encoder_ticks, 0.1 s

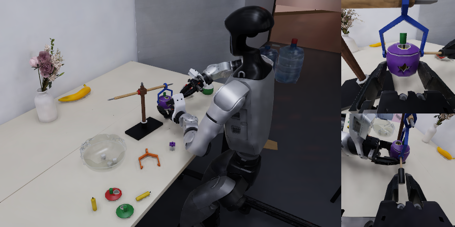R joints -30 -70 42 -4 42 -3 32, 307 -109 105, 46 76 -45, 89 -39 25, 14. L joints -29 21 -59 8 -27 -13 36, 341 -23 89, 92 -38 0, -38 -92 -6, 60. Camera -264 889 718, 46 -72 -52, -84 -54 0
1708,1252,2521,1997,2526,2013,2409,14,1722,2287,1376,2144,1745,1904,2461,60

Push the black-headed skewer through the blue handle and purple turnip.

1693,1262,2527,1988,2524,2039,2400,11,1722,2287,1376,2144,1745,1904,2462,45
